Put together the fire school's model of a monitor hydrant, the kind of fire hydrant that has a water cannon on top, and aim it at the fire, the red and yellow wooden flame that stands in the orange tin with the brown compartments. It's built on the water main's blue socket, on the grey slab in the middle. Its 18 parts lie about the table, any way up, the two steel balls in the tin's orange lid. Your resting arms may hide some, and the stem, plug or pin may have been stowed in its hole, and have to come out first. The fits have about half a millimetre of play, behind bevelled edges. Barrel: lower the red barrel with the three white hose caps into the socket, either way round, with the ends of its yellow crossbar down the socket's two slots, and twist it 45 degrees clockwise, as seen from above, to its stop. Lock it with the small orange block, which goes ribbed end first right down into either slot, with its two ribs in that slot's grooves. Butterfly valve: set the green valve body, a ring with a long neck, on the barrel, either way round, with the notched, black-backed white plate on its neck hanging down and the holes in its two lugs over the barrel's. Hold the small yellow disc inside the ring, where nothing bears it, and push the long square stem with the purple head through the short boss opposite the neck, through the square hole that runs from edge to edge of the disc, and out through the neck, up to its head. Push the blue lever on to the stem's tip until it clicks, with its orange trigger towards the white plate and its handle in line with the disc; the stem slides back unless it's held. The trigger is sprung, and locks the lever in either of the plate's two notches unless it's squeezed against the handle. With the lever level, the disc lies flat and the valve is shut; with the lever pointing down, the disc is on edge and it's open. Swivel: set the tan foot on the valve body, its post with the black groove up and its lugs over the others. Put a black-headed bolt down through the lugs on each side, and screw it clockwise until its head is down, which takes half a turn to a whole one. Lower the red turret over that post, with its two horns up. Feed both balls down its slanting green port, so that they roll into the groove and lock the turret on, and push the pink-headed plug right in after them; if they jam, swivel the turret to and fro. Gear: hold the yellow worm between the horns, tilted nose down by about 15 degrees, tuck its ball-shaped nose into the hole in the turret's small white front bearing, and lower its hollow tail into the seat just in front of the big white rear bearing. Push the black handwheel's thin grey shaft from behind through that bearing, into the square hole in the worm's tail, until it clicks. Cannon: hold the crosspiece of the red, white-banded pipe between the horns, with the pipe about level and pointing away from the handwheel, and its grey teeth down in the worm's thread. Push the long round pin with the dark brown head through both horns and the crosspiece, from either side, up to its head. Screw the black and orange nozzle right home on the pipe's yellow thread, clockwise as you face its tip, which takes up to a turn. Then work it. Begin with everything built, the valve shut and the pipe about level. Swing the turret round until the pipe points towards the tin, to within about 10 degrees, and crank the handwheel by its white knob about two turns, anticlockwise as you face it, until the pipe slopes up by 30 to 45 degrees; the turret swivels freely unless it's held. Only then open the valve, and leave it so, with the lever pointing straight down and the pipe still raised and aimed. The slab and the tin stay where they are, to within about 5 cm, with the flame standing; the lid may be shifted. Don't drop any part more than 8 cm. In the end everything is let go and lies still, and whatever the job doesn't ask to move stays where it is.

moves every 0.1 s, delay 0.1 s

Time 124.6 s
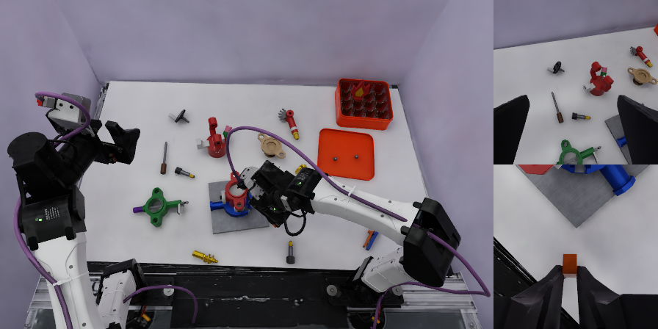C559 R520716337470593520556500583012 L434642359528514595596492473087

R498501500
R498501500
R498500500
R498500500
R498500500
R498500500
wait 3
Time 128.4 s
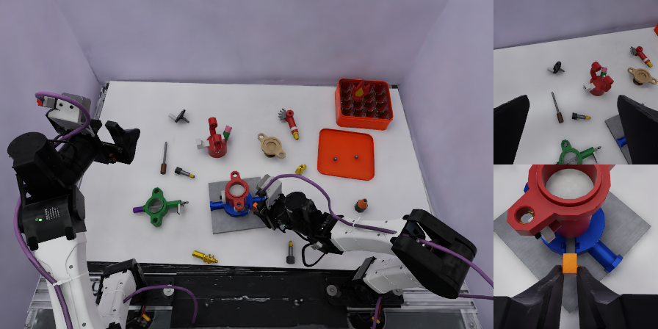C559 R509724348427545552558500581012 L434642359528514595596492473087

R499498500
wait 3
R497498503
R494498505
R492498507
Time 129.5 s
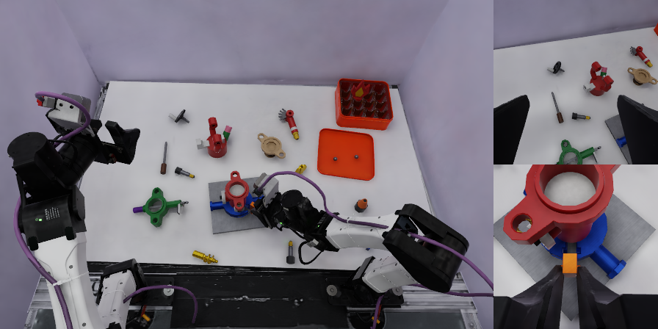C559 R507725349427546551558502581012 L434642359528514595596492473087

R490494508502500502490
R490495508
R489495508
R490495507
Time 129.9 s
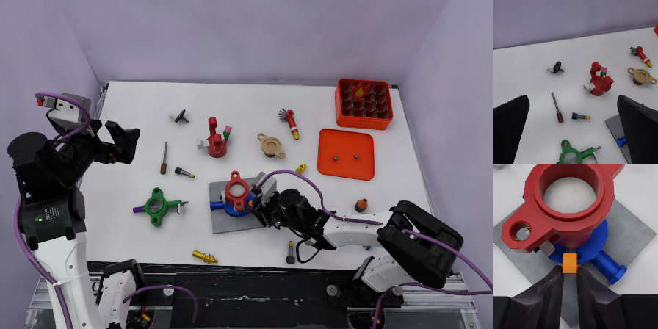C559 R506726350427545551558502581012 L434642359528514595596492473087

R492494506
R494493505
R494492504
R494492504
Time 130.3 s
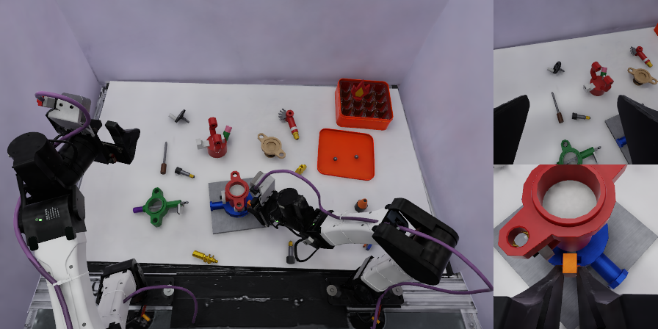C559 R505726350427546551558502581012 L434642359528514595596492473087

R494492504
R494492504
R495492504
R495492504
R495492504
R495492504
R495492504
R495492504
R495492504
R496491503
R498490502
R499488501
R500486501503500502490
R500486501503500502490
R500489500
R500493500
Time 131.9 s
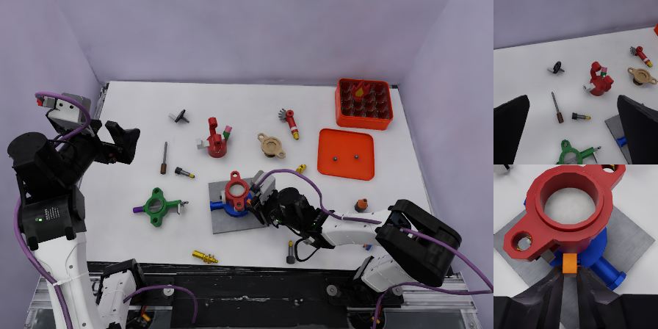C559 R505724351426544552558502581012 L434642359528514595596492473087

R501495500
R501495500
R501495500
R501496500
R501498500
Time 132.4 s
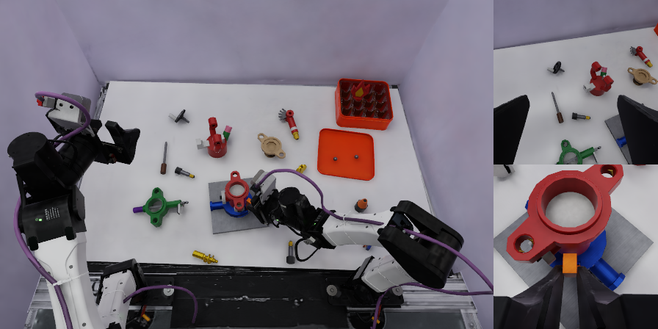C559 R505723351426543552558502581012 L434642359528514595596492473087

hold
R502503500
R501502500
hold
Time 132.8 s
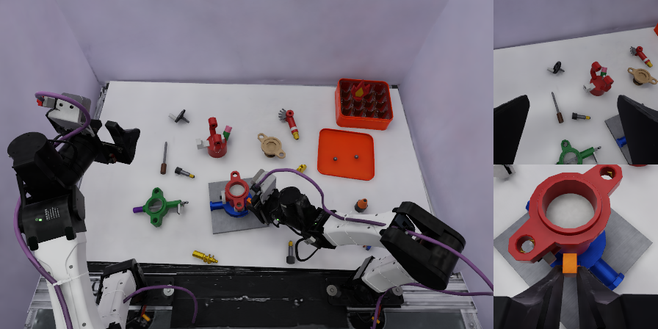C559 R505723351426543552558502581012 L434642359528514595596492473087

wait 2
R499500502
R497500503
R496500504
R494501504
R496507503499499498490
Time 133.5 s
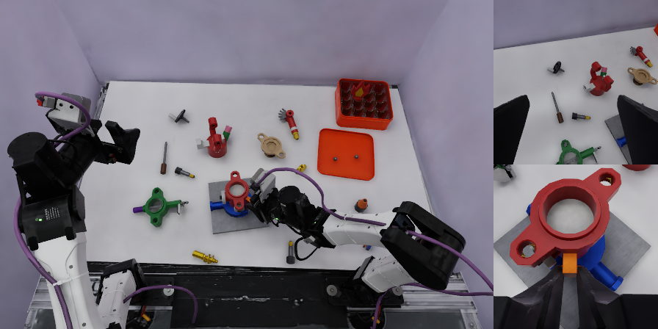C559 R504722351426542552558501582012 L434642359528514595596492473087

R496511503
R498509502
R498508500
R499505500
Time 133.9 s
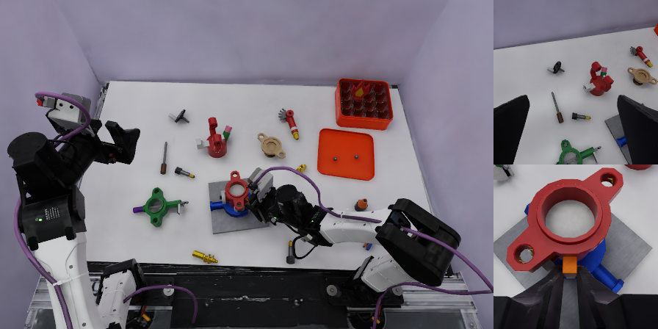C559 R503723352426543552558501582012 L434642359528514595596492473087

R499504501
R499504501
R499504500
R499504500
R498501501
hold
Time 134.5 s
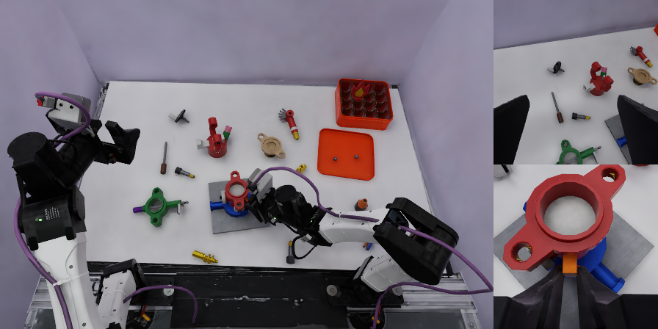C559 R503724352427544551558500582012 L434642359528514595596492473087

R498498501
R499498500
hold
hold
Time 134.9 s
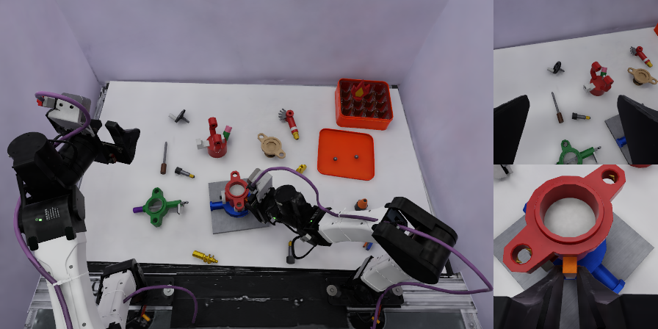C559 R503724352426544552558500582012 L434642359528514595596492473087

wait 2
R500501500
R499502500
R499504500
R499505500500500501490
R499506500
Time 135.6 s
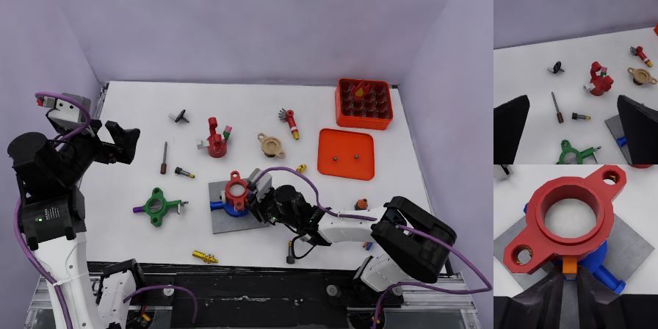C559 R503724352426544551557501582012 L434642359528514595596492473087

R500506500
R501506499
R501506499
R501507499500501501490
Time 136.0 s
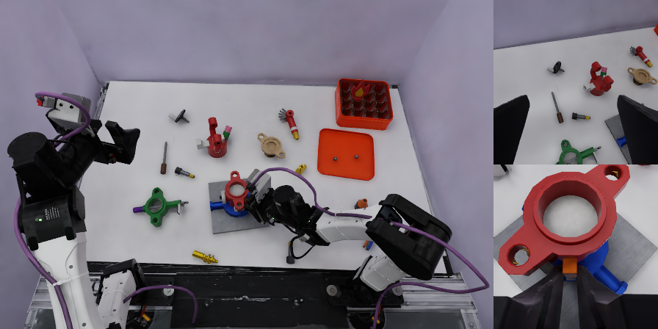C559 R502726352426544551557501582012 L434642359528514595596492473087

R502508499
R502506499
R502506499
R502506499
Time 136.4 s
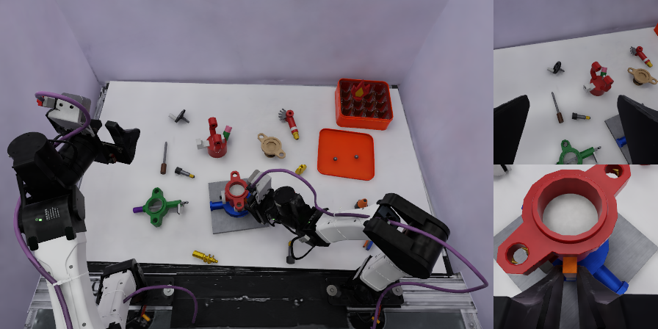C559 R502726352426543551557501582012 L434642359528514595596492473087

R502506499
R502506499
R502506499
R502506499
R502506499
R502507499
R502506499
R502506499
R502507499
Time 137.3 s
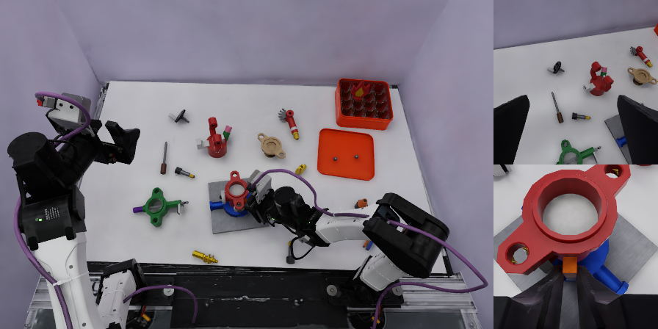C559 R502726352426543551557501582012 L434642359528514595596492473087

R502506499
R503504498
R503503498
R504503497
R504503497
R505504497
R505504496
R505505496
R505506496
R505506496
R505506496
R505506497
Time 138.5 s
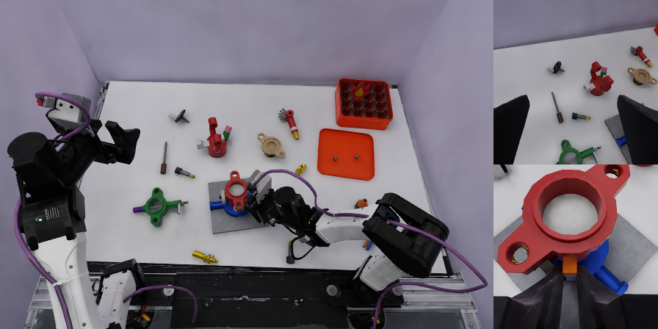C559 R502726352426543552557501582012 L434642359528514595596492473087

R505506497
R505506497
R504505497
R503504498
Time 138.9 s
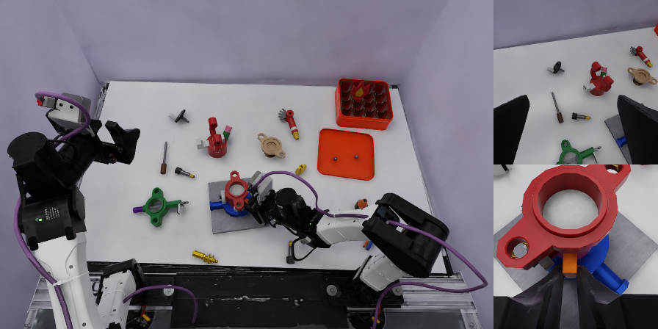C559 R503727352426542552557501582012 L434642359528514595596492473087

R503504499
R503504499
R503504499
R502504498
R502504498
R502504498
R502504498
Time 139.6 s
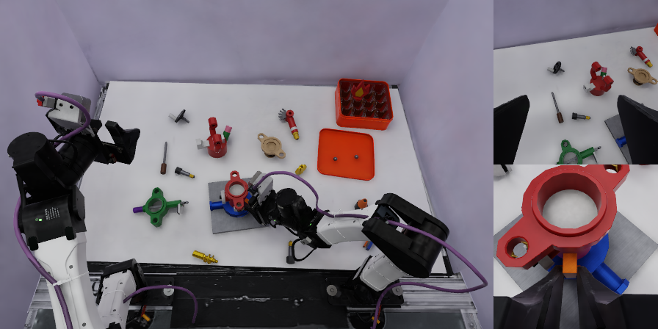C559 R503727352425542552558501582012 L434642359528514595596492473087

R502504498
R502504498
R501504499
R500505500
R500506500
R500507501
R500509500
R500511500
R500510499
R501508500
R501506500
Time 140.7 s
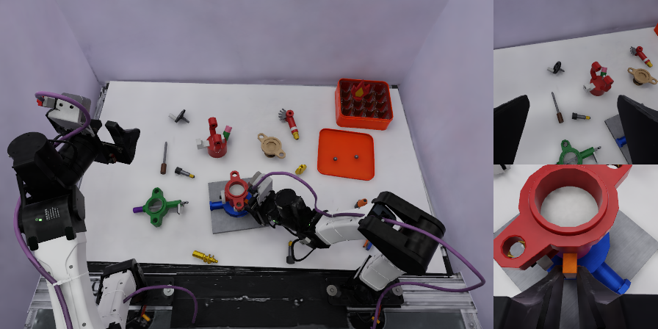C559 R503728352426542552558501582012 L434642359528514595596492473087

R501506500
R500505499
R501506499
R501505500
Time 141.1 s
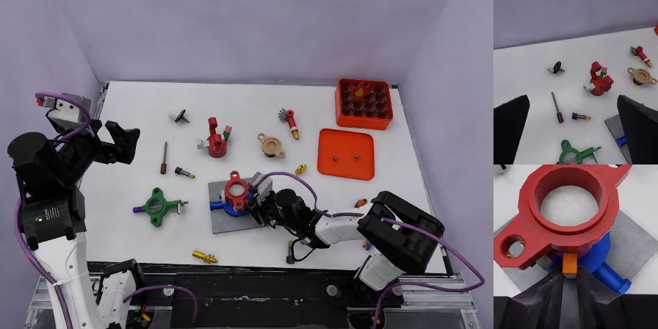C559 R503728352426542552558501582012 L434642359528514595596492473087

R501504500
R501502499
hold
hold
